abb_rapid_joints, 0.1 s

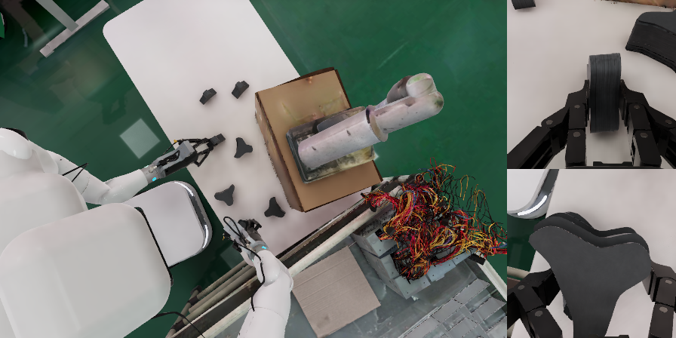R joints 91 -62 -116 62 -69 -46 -4, 299 -143 28, -14 28 -95, 89 46 0, 62. L joints -4 82 47 -56 -75 56 131, 323 217 32, 87 14 -47, 17 -99 1, 25. Camera 390 -27 1220, 3 7 -100, 92 -40 0
T_ROB_R: MoveAbsJ [90.6,-62.3,-116.0,61.6,-68.5,-45.5,-4.3], vmax, fine, tool0;
T_ROB_R: g_MoveTo 62.5;
T_ROB_L: MoveAbsJ [-3.8,81.6,46.5,-55.6,-75.0,56.1,131.5], vmax, fine, tool0;
T_ROB_L: g_MoveTo 24.6;

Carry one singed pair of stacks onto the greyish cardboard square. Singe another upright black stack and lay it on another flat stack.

T_ROB_R: MoveAbsJ [91.4,-61.9,-116.2,62.9,-68.8,-45.6,-3.6], vmax, fine, tool0;
T_ROB_R: g_MoveTo 21.9;
T_ROB_L: MoveAbsJ [-3.4,81.3,46.5,-56.8,-75.4,56.0,132.3], vmax, fine, tool0;
T_ROB_L: g_MoveTo 0.0;
